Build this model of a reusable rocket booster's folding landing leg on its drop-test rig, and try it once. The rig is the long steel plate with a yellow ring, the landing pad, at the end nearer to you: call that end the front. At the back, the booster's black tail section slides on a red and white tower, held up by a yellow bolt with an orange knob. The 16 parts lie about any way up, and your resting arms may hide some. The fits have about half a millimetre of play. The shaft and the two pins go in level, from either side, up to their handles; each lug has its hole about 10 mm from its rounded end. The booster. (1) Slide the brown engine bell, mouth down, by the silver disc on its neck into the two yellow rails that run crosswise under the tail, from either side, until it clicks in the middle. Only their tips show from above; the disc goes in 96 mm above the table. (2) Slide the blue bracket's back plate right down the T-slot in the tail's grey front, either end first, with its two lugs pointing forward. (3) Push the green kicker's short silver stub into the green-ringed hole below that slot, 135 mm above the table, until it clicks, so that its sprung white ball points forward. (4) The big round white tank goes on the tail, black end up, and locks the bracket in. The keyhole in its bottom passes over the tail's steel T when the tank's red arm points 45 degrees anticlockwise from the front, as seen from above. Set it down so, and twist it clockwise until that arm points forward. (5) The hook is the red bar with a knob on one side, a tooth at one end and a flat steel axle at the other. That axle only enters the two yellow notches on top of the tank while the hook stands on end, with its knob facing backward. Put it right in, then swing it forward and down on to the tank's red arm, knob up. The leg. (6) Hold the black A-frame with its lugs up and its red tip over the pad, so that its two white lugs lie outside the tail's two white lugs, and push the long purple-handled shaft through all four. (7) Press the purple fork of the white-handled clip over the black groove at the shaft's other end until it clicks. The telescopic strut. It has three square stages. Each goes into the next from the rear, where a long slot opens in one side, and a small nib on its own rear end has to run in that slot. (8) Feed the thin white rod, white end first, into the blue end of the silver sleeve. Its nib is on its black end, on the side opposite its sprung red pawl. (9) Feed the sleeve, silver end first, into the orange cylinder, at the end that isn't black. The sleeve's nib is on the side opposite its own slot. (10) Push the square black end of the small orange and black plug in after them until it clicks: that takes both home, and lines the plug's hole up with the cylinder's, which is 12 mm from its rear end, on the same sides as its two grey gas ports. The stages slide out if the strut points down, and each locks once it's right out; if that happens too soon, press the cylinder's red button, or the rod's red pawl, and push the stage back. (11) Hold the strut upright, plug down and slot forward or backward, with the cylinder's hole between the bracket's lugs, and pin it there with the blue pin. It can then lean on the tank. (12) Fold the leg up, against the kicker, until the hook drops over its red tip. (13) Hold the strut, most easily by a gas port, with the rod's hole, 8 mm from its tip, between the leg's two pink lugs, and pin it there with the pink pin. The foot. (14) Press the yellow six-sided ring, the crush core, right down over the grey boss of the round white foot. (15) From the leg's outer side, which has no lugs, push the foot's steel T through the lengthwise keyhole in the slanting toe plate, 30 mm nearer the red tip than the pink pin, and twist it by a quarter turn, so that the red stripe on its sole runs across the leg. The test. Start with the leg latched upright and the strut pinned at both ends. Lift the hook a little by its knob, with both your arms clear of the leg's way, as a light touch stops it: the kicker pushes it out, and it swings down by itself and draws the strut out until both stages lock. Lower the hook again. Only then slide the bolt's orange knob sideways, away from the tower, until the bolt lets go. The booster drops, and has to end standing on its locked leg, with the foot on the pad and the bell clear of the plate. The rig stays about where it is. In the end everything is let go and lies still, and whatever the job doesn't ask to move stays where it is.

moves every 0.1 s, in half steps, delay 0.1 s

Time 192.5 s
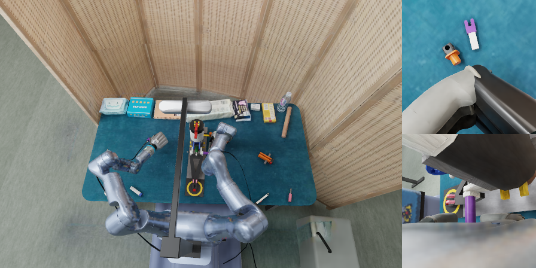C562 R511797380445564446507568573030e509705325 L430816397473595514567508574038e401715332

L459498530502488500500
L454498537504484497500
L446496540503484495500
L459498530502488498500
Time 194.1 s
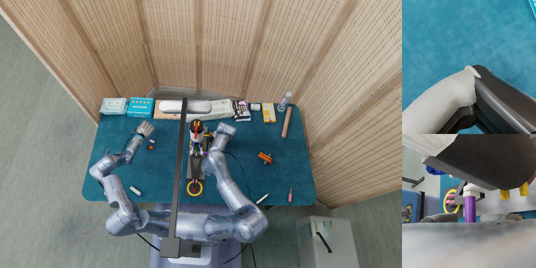C562 R511797380445564446507568573030e509705325 L411814413477597513549500587038e401721330

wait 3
L513516492500498502500
L528532485
L530528485
L511524494
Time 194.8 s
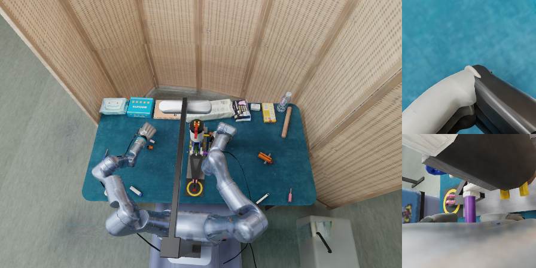C562 R511797380445564446507568573030e509705325 L414818411476596512549501587038e402724330

L500526502500500502500
L502532498
L498522498
L494518499
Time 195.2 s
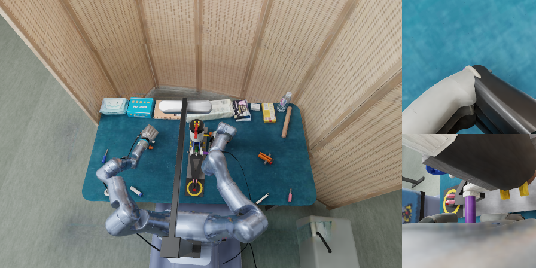C562 R511797380445564446507568573030e509705325 L415823411476596513549501587038e404729329

L492516501
L490516502
L490514502
L492514501
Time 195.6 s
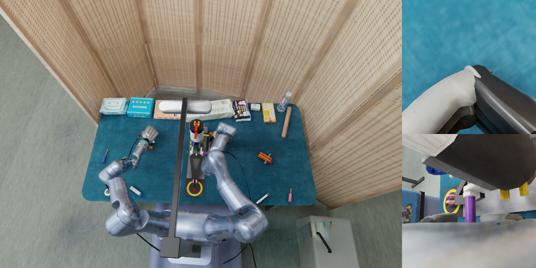C562 R511797380445564446507568573030e509705325 L415826411476596513549501587038e406732328

L494510501
L494508499
L496506499
L498506498500500500465
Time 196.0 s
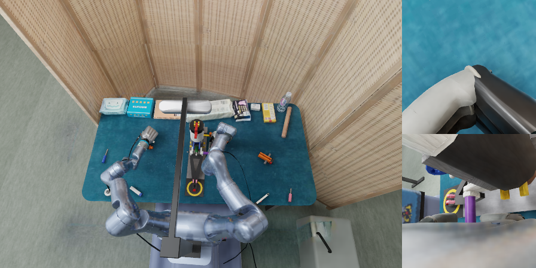C562 R511797380445564446507568573030e509705325 L414828411476596513549501587038e407734327

L498504498500500500465
L496502499498500502488
L498502498498500502488
L500502498498500500488
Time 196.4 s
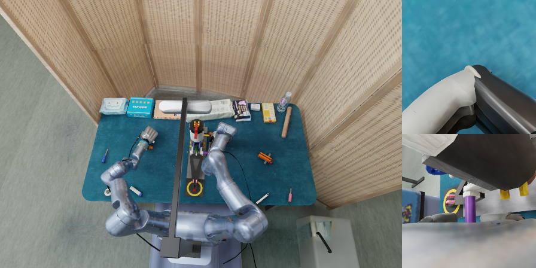C562 R511797380445564446507568573030e509705325 L414828411476596513548501587017e407735327

hold
hold
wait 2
R509490506501510504500 L500474498
R519480513503518508500 L502446498500502498490
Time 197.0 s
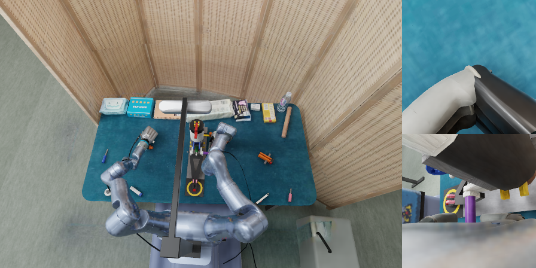C562 R511797380444564447507568573030e509705325 L413828411475596512549502587017e406733327

R522480508504524511500 L520434484503504485490
R516486501502524514500 L535442465504506477490
R512488500502522514500 L533454458504504475490
R510486498502522514500 L533458456504504475490
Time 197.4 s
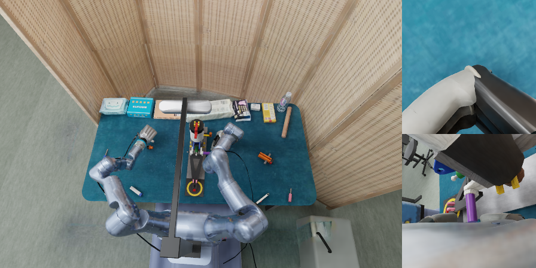C562 R516793382431559459514567573030e511701326 L417815405486598514552495586017e397721328

R511486496502522514500 L536460453504506475490
R510486496502522514500 L536462451504506475490
R509486494502524514500 L538464451504504475490
R509484492500522514500 L538464451506504475490
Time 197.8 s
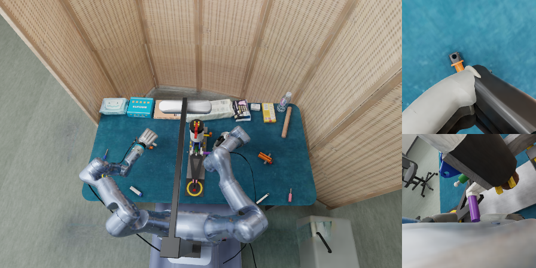C562 R518791381421554471519567572030e512698326 L424809396501599516554486583017e392717324

R509484492501522516500 L538466453506504475490
R506484491499522516500 L537466455503504473490
R508486486497522517500 L538466453503506473490
R506486487499520516500 L533470456504504477490
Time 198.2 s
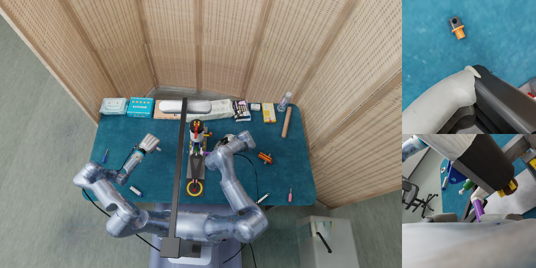C562 R520787379411543485523570568030e514694326 L434802384522596518555473579017e387717320

R506484487497522517500 L533472456504504475490
R503484485497522519500 L537468455505506473490
R503486485497520517500 L532472460504504477490
R503486483495520517500 L532472462504504477490
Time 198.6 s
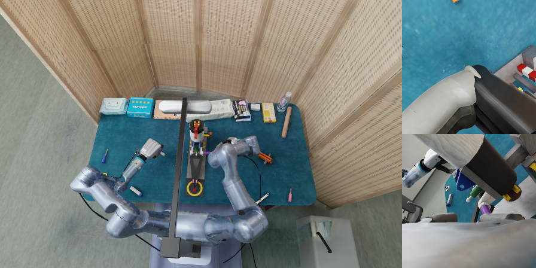C562 R521784377406534496524573564030e516691327 L441797376537591518553463576017e384719316

R503482483495522519500 L539468457505504473490
R502484486495520517500 L532474462504504477490
R499486484493518517500 L532472464504504475490
R499484482493520519500 L538468461503504473490
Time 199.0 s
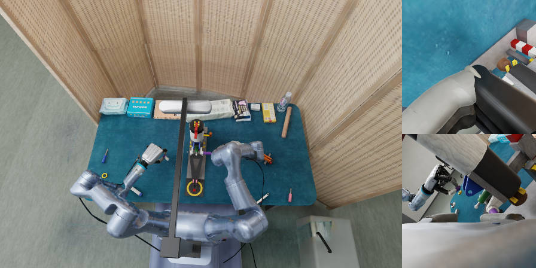C562 R522781373403522509523578558030e519688328 L449792367553583518549453573017e383723313

R501486482493518517500 L533472466504504477490
R497486484493518517500 L533468468504504477490
R495486483493520517500 L536464463504504477490
R497486480493518517500 L536464463504504477490
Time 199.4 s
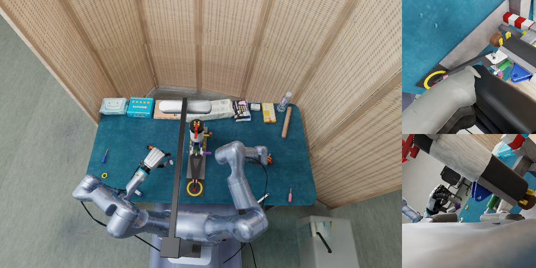C562 R521778370403511521520583551030e523686328 L457786359567572517543443570017e383728310

R495484481491518520496 L537464465502504477490
R494484479487522520500 L536460463502504479490
R495488481491516516500 L527468471503502485490
R492486479489516518500 L510484490501500492490
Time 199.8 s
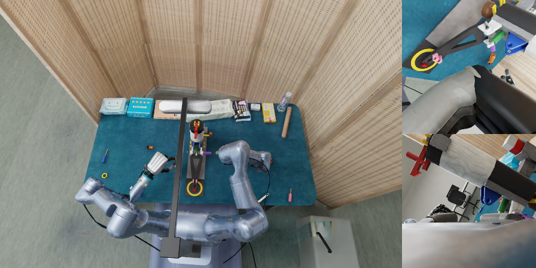C562 R520775366406499535515589542030e526684329 L466778350578561516537436567017e384733309

R490482477486522523500 L498494500
R487482472484524525500 L496496503e494502491
R485482472484524527500 L496496503
R483482473482524527500 L495496505
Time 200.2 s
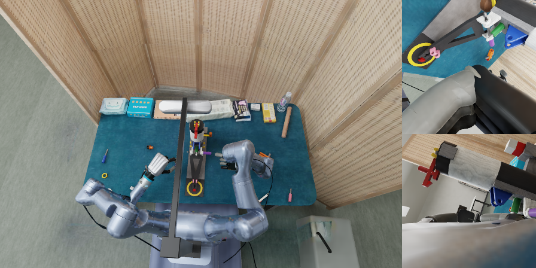C562 R518771361414488551505595531030e530682329 L466778350578560515537436567017e384733308

R483484475480524526500 L497496505
R483484475482522525500 L499498504
R481484475482522525500
R482486479480522526500
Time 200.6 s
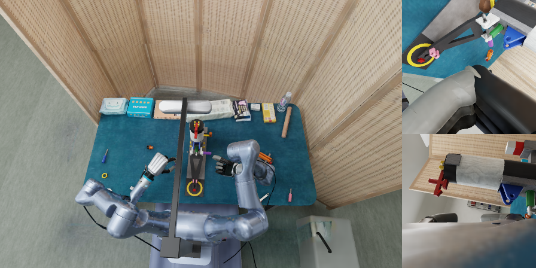C562 R515768356427482566492598518030e534681329 L466777350578560516536435567017e384733307

R483488483480522526500
R484492489478522526500
R484492491478520526500
R484494493478518524500
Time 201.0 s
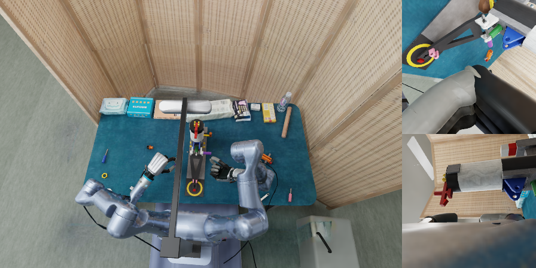C562 R512766354441481578477597507030e536681330 L466777351578560516536435567017e384733307

R485496495478520524500
R483498497478518524500
R484500499478518524500
R481502497478518524500
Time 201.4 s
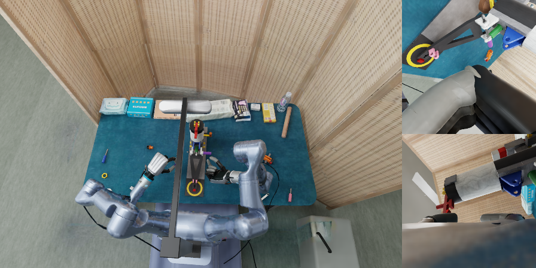C562 R509765353456486589461592496030e539682330 L466777351578560516536435567017e384734307

R481502497476518527500
R479504496476518527500
R477504496478516524500
R477506496476516525500
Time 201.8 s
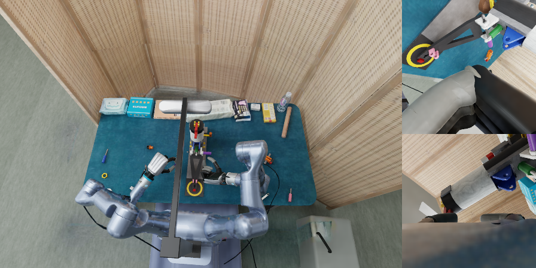C562 R505766353470495595444582487030e541685332 L466777351578560516536435567017e384734307

R475506496476516525500
R473506495476516525500
R473506495476516525500
R472506491474516525500
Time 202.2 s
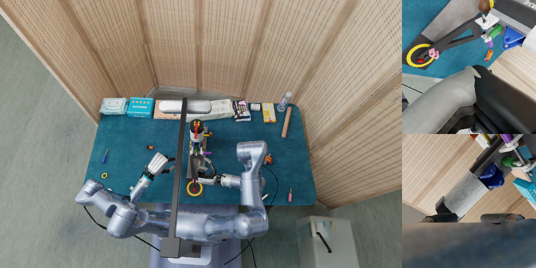C562 R499767352483510598427565481030e542689333 L466777351578560516536435567017e384734307

R470506491474514525500
R468504489474514525500
R468504489476514525500
R469504487474514527500
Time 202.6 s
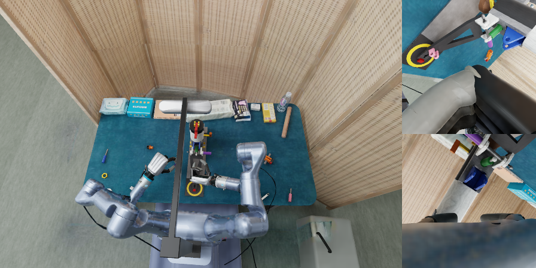C562 R493768350490526596415547478030e543694334 L466777351578560516536435567017e384734307

R469504487474512527500
R469500487474512527500
R469498485474512525500
R469498483474510527500
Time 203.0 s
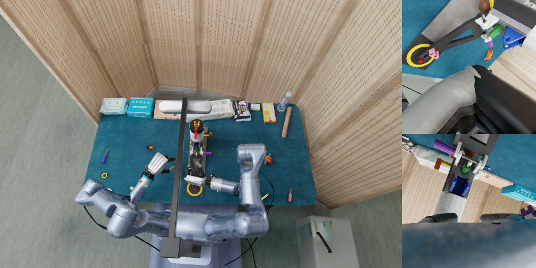C562 R488769347491540591407529479030e544698335 L466777351578560516536435567017e384734307

R471496483474510527500
R473492482474510527500
R472490481474510527500
R475482476472510527500
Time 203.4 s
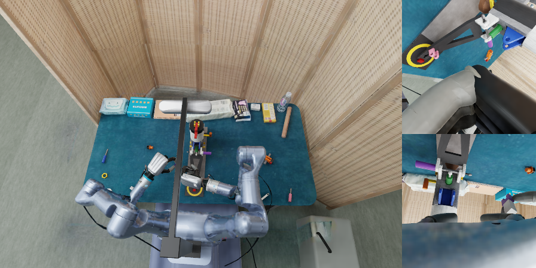C562 R482768344489555583402506482030e545704335 L466777351578560516536435567017e384734307

R477474472472508527500
R477474476475508529500
R480476477475508529500
R483482485475506529500
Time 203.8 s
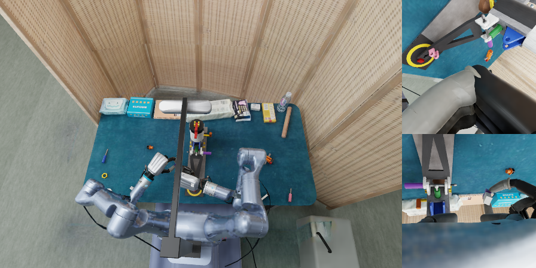C562 R477763339481567572402484489030e547709335 L466777351578560516536435567017e384734307

R484488489475506531500
R486494498477506530500
R486498500475504531500
R489506508485504519500
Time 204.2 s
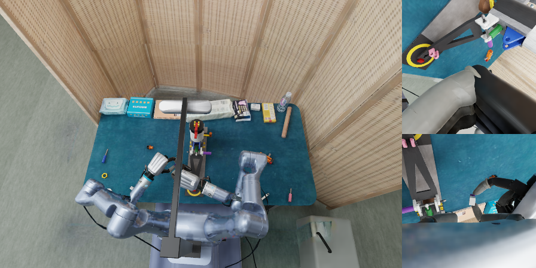C562 R474762337468574559408462498030e549715334 L466777351578560516536435567017e384734307

R492512510495502507500e484512499
R494512509497500505500e480504501
R493510507
R495510507498500502500
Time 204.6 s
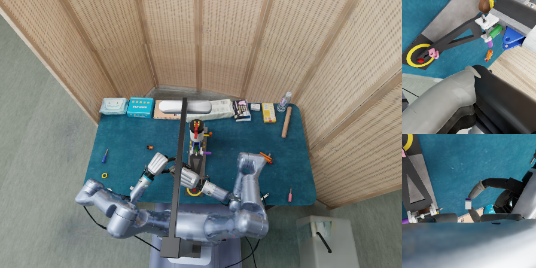C562 R472764339464575556410455501030e548718334 L466777351578560516536435567017e384734307

R493510507496500503500
R493510507496502503500
R497506505
Re486502500
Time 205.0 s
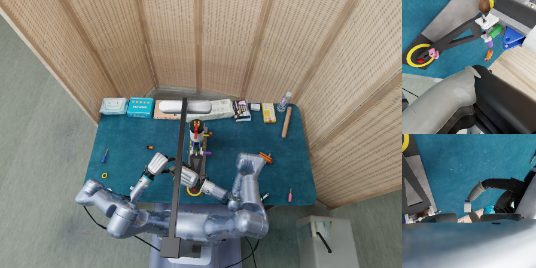C562 R471765340463575555411454502030e547719334 L466777351578560516536435567017e384734307

Re486500500
hold
hold
hold
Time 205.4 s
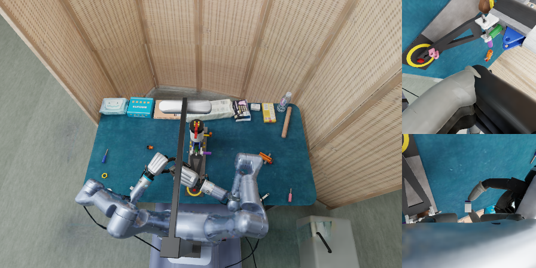C562 R471766340463575555411454503030e545719333 L466777351578560516536435567017e384734307

R494514509
R489526518498502502500
R490520514
R492516512498502500500
R494516511
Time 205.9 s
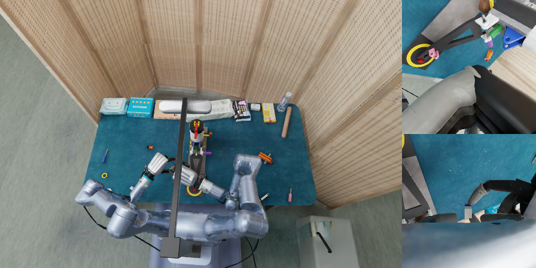C562 R469769343462575554412453504030e544721333 L466777351578560516536435567017e384734307

R494516511498502500500e480504500
R495514509e477504498
R495510507
R495510509
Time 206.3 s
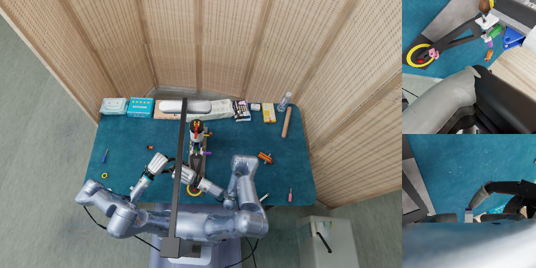C562 R468772345463576553412453506030e542722333 L466777351578560516536435567017e384734307

R495510507
R495510507
R496506503498500500471
R498500500500500500471e488500500
